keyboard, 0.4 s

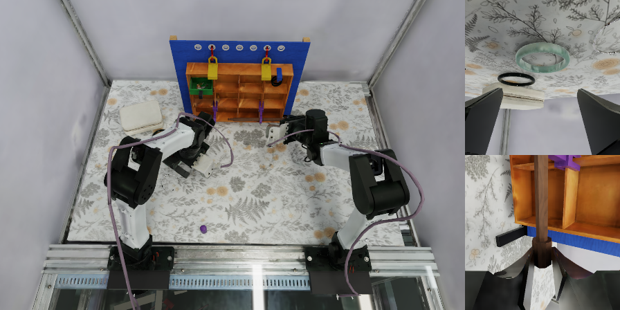R 206 866 640, -49 46 74, 0 -85 52, 20. L -201 921 533, -30 94 18, -51 1 -86, 91. Camera 981, 0 87 50, 100 0 0

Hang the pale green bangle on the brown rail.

R> x12 L> d1
